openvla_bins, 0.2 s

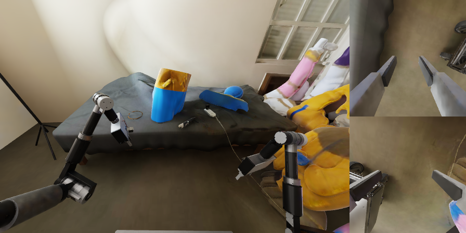R 369 312 633, -16 79 59, 92 -9 37, 82. L -261 144 688, 19 75 64, 37 55 -75, 37. Base. Camera 588, 1 -81 -58

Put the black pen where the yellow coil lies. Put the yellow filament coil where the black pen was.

98 121 125 135 73 116 255 128 128 128 128 128 128 112 128 128 128
